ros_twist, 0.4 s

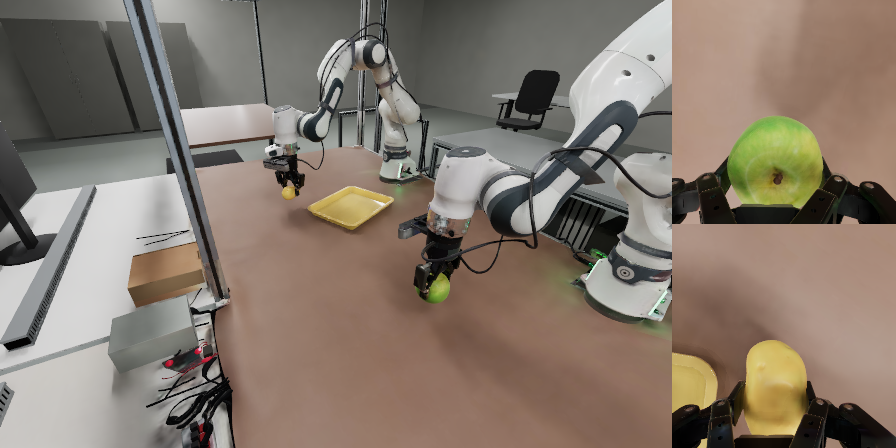R 609 -435 85, -2 -1 -100, 58 -82 -1, 55. L 494 334 101, 0 2 -100, -98 -19 -1, 75. Camera 964 732 624, -38 -78 -50, -90 44 -1

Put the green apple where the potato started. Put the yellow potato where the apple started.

right_twist: {linear: {x: 0.036, y: -0.213, z: -0.051}, angular: {x: 0.00, y: 0.00, z: 0.00}}
right_gripper: {position: 0.014}
left_twist: {linear: {x: 0.101, y: 0.152, z: -0.058}, angular: {x: -0.01, y: 0.00, z: 0.00}}
left_gripper: {position: 0.035}
